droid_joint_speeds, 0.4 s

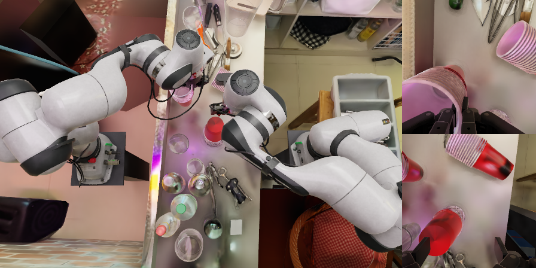R joints 13 -57 56 -145 42 102 41, 85 -102 268, 7 -1 -100, 2 -100 2, 89. L joints 11 -17 -73 -136 -21 127 -48, 214 45 190, -1 1 -100, 0 -100 -1, 9. Camera -196 2 1264, 20 1 -98, -1 -100 -1

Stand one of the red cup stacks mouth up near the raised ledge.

[-0.13, 0.15, 0.30, 0.12, 0.12, 0.14, 0.11, 0.00, 0.01, -0.02, 0.00, 0.00, -0.03, -0.01, 0.02, 1.00]
